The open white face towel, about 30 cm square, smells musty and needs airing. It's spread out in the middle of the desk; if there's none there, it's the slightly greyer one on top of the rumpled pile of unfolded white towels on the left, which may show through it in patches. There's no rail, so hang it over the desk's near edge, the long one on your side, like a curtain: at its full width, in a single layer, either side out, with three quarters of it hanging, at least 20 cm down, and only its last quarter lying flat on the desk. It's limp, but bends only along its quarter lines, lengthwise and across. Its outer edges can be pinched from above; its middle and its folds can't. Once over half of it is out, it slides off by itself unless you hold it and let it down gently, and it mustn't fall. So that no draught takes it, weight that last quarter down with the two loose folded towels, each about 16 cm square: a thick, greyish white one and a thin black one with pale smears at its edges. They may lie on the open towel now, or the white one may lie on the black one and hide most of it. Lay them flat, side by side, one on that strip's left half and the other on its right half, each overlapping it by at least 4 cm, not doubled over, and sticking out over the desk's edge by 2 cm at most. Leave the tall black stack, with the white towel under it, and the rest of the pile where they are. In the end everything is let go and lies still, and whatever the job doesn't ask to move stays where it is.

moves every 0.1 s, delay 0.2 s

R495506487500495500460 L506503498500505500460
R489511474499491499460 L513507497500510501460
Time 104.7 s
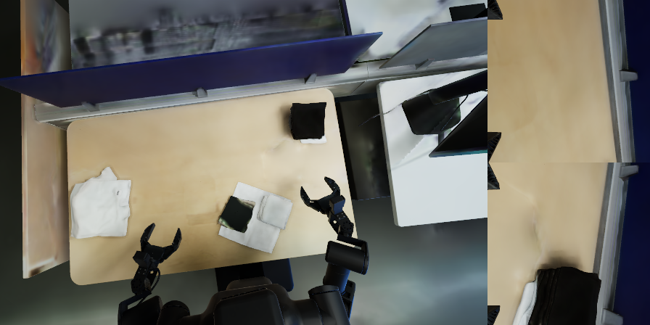C585 R574729255470559575593499538108e584714131 L416728209516557581598498482108e438690081

R490518465497490499460 L515511495499512501460e474476491
R493512476498493499462e511479472 L511508495499507500462e474477492
R495513476498494499478e513476473 L509510493498507501477
R492515471498491498488 L514510494498511501487
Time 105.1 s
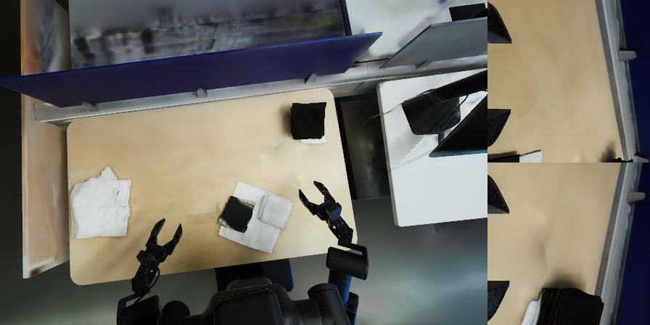C585 R570732247461559571587498549066e585709120 L421729208525556579595499470067e433686079

R490519465497490498500 L516511495499512500495
R494513476498493499500 L510507497499507500500e482488500
R493513475498493500500e515472482 L510508496499507500500e481487501
R490514471498491499500e519465480 L513509494499511501500
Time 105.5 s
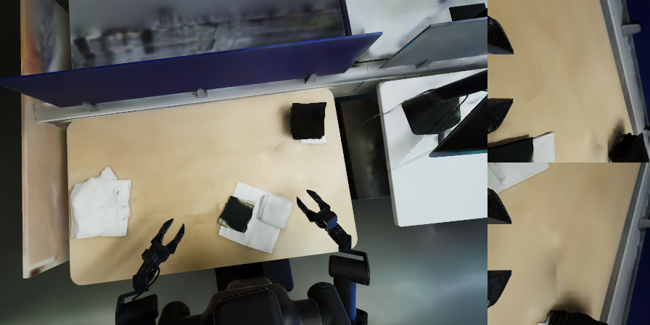C585 R566737237454560565581497559050e589699110 L426732207535557574591500458049e426681078

R491519464497489498500 L515511493499512501500
R493513476498493499500 L510507496499508501500
R493514475497493499500 L510508496499507500500
R488513471498490499500e515472492 L513509495499510501500
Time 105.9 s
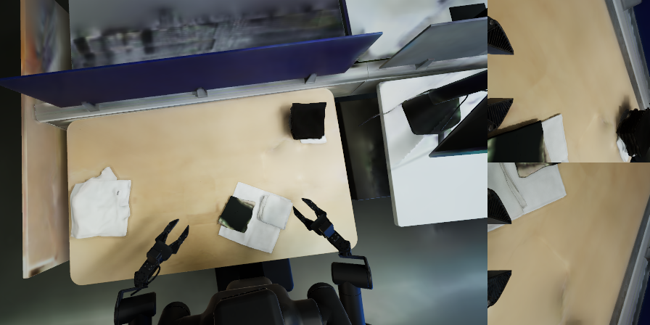C585 R562741226447562558573497569050e593688103 L431735205544558568584501446049e418678079

R488517466497489499500e518468492 L516510495499512501500
R492513475497493499500 L511506497500508500500
R492513475498493499500 L510506497500508500500
R488513471499490500500 L513508496499510501500
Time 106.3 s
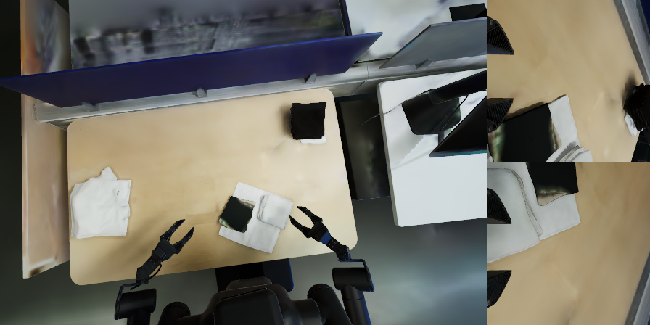C585 R558746216441563550563498577050e597679100 L436738203552559562576501435049e413677082

R487517465498489500500e510480498 L515509496499512501500
R492512476498493499500e510484500 L510506497500508500500
R492513476497493499500 L509506497500507501500
R488515473498491499500 L513508496500510501500
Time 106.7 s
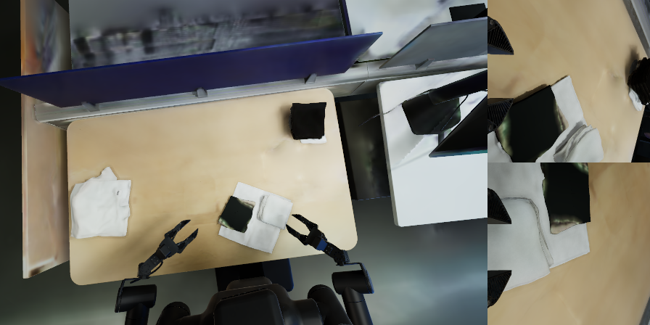C585 R554750207436564543554497584050e599674098 L441741202559560554567501426049e408677085

R486519468498489499500 L516509496500512501500
R490512478499493500500 L510507498499508501500
R489518489498494500500 L510506497499508500500
R485528494499493499500 L513508496500511501500
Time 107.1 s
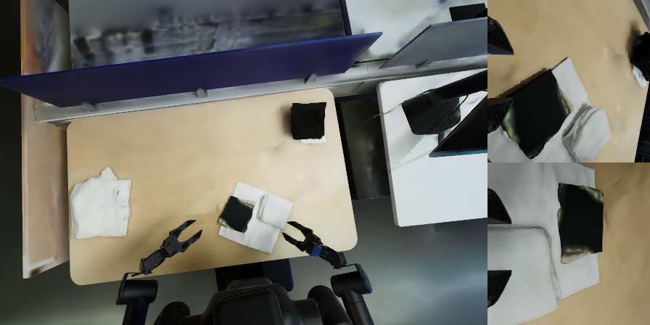C585 R549756196432566533542498591050e602671100 L446744200565561545556502417049e403678090

R482532496499492500500 L515509495500512501500
R488518498499495501500 L520510494499515501500
R496505500 L523513494499518501500
R499501500 L524513494500519501500
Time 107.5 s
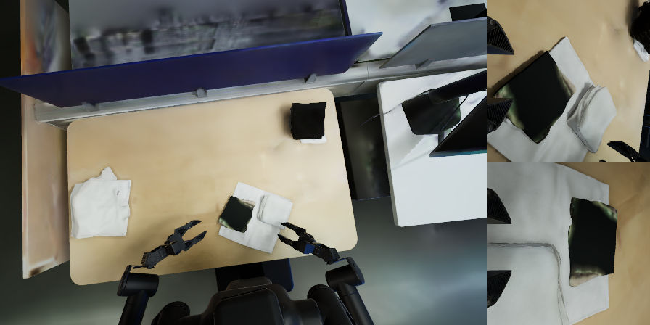C585 R544766193430567525534500594050e605676104 L452747198571562534542502409049e396678096

L523514493500519502500
L523514493499519502500
L523513494499519502500
L522514494500519502500
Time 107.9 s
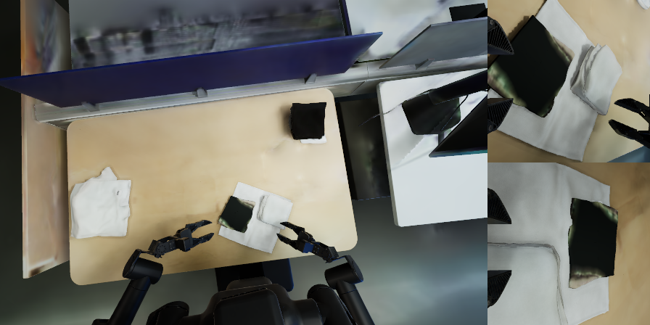C585 R544766193430567525533500594050e606677105 L460752196575564517520502402049e388680108

L523514495500519501500
L524516495500518501500
L523515497501517501500
L515509499500511500500
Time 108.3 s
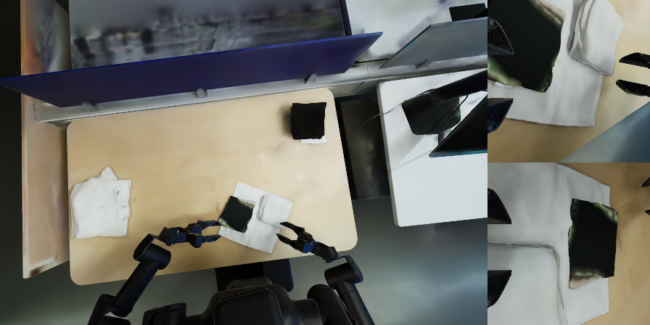C585 R543767193430567524533500594050e606677105 L470759191575566492489500401049e385687124

L510510501500506500500
L507514499500505501500
L508513497500505500500
L506510499500505500500
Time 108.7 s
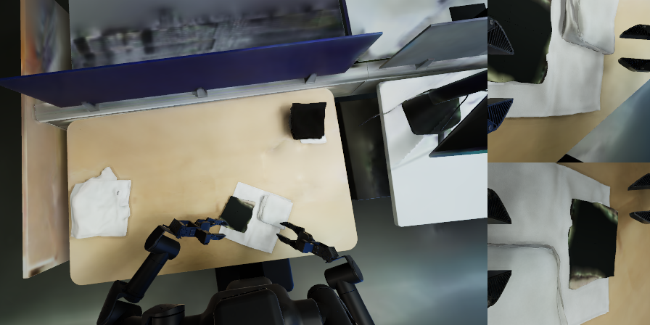C585 R543767193430567524533500594050e606677105 L476764190572567481474500403049e390696130

L505508499500504500500
L504506500
L503506499500502500500
L503506499500503500500
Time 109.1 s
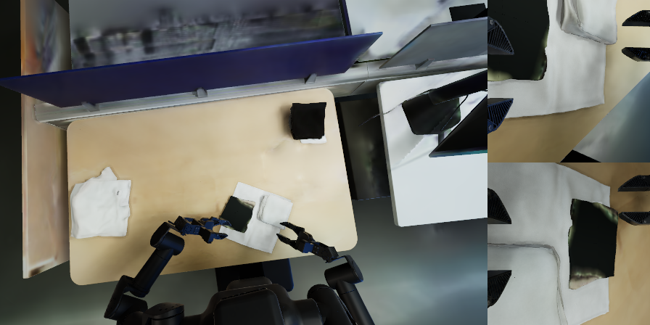C585 R543767193430567524533500594050e606677105 L479768189571567477468500405049e393700133

L503505499
L502505499500502501500
L502504499
L502502500
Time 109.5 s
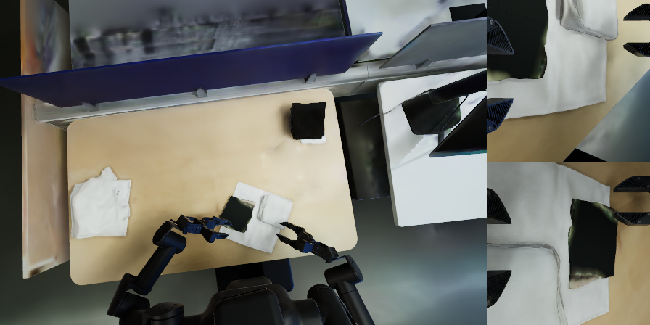C585 R543767193430567524533500594050e606677105 L480770189570567475465500406049e394702134

hold
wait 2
R500502500 L500503500
R500504500 L500505500
R500505500 L500505500
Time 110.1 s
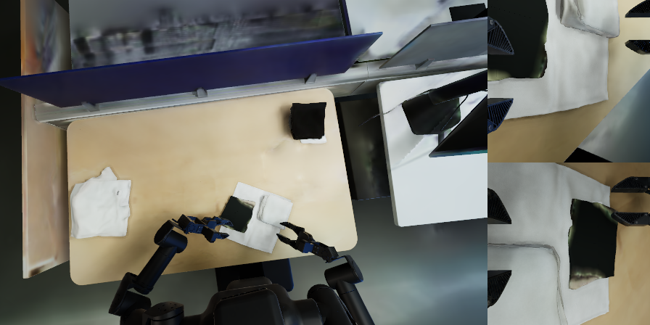C585 R543767193430567524533500594050e606677105 L480771189569567474465500406049e395703134

R500503500 L500503500
R500504501 L500504500
R500505501 L501505500
R500505501 L501505500
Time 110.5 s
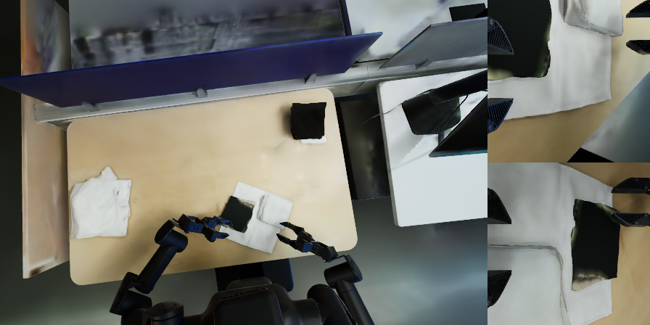C585 R543768193430567524533500595050e606678106 L480772189569567474464500407049e395703134

R500503501 L500503501
R500503501 L500504501
R500505501 L501505501
R500506501 L501505500500499499500
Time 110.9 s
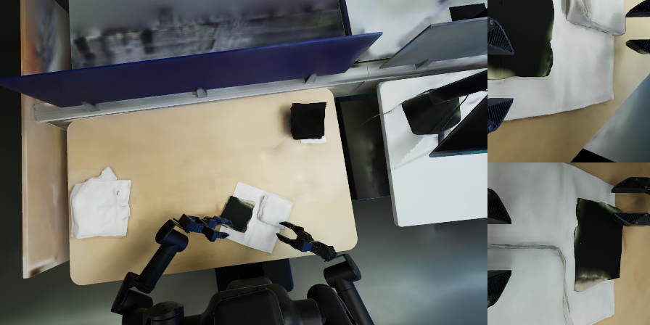C585 R543770193430567524533500595050e606679106 L480774188569567474464500407049e396704134

R500503501 L500503500
R500503501 L500504500
R500504501 L501505500
R500506501 L501506500
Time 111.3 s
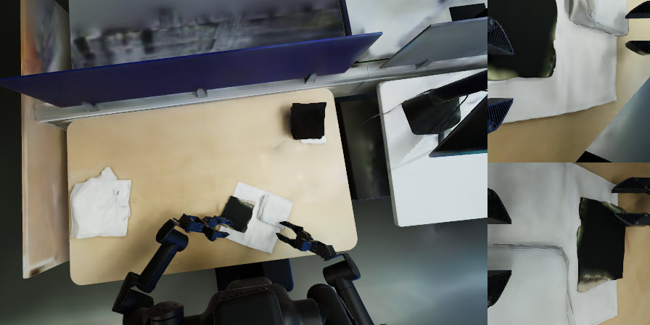C585 R543772193430567524533500595050e605680107 L480776189570567474465500406049e397704135

R500504501 L500503500
R500500500 L500500500
R500500500
hold
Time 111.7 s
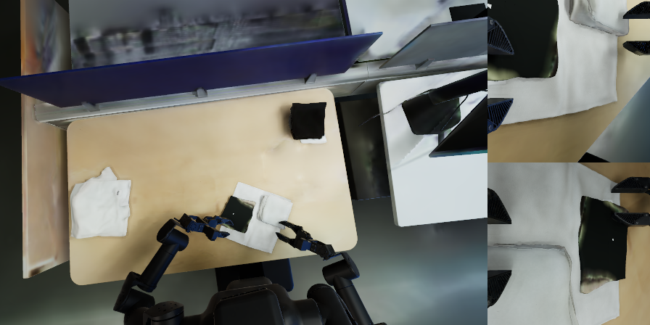C585 R543774193429567524532500595050e605681107 L481777189570566474465500406049e397705135

hold
R500503500
R500505501
R501507500
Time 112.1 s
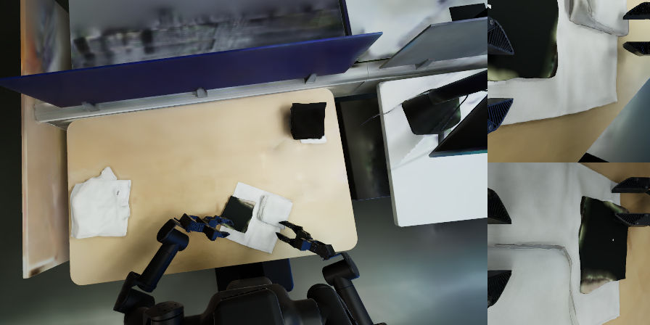C585 R543774193429567524533500595050e605681107 L481777189570566474465500406049e397705135

R500500500
R500500500500500500500
hold
hold
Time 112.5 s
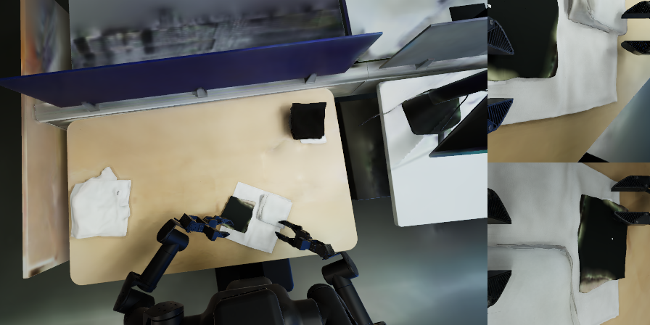C585 R543774193429566525533500595050e605682108 L481777189570566474465500406049e397705135

R501501500500500500460 L500500500500500500460
R501501500500500500460 L501501500500500500460
R501502499499500500460 L501502499500500500461
R501502499499500500479 L501502499500500500478
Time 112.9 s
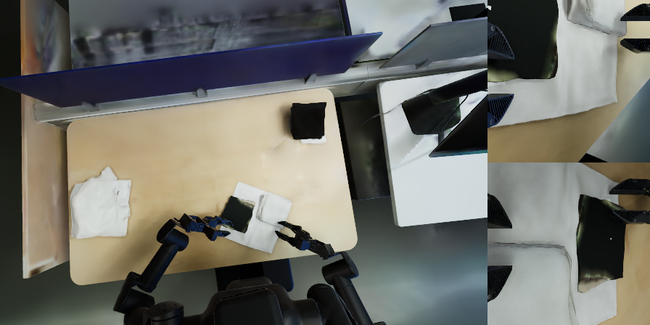C585 R542774194429566525532499595031e605682108 L481777189570567475465501406030e397705135

R501501500500500500492 L500502498499500500491
R500501500500500500493 L500502498499500500492
R500501500500500500493 L500502499499500500492
hold
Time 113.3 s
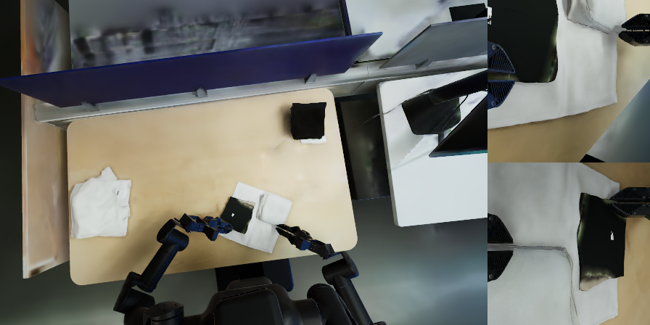C585 R543774194429566525532500595009e605682108 L481777189570566475465501406009e397705135

L500501499
hold
hold
L500500500
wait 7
R513492497 L491493499500498500492
R525485494499499499493 L482486498500497501492
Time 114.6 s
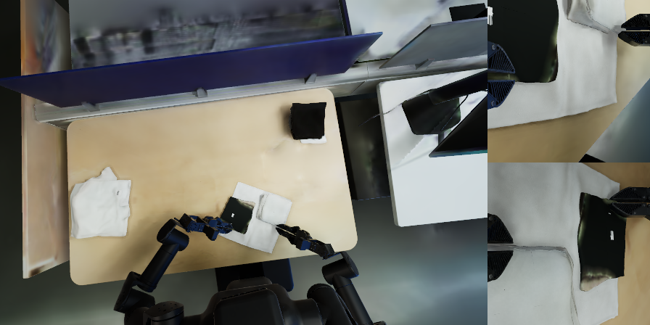C585 R543774194429566524532500595009e606682108 L481777189570566474465501406009e397704134

R528484495 L481485499501497501492
R528489496501499499493 L477491498501496500492
R532495494501498500493 L469497496500495499492
R533499493 L467501496500495500492
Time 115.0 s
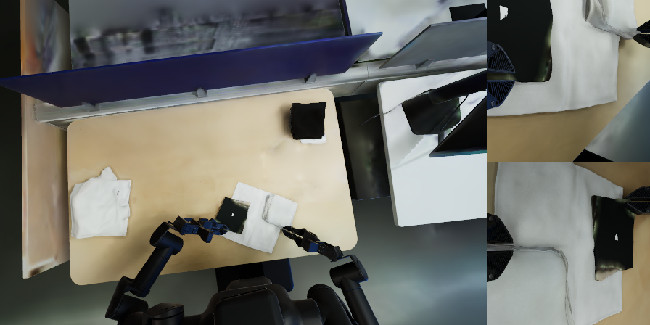C585 R551770191429567523531500595009e608677107 L474773188571567477469500405009e392699132

R533499494 L467501497500494500492
R534499494500499500493 L466500496500494500492
R533499494 L466502496500494501492
R533499495501499499493 L466501496500494500492
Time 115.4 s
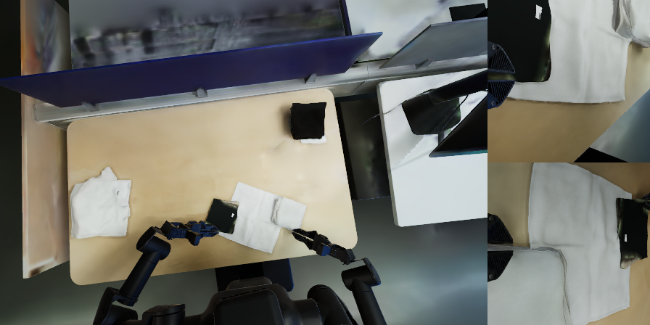C585 R564770188429566522529500596009e610673107 L461773187573567483477501403009e387691128

R533499494 L466501496500495500492
R531499496500499500493 L468501496500495500492
R519498498 L482500498500497500492
R515498500 L485500498500497500492
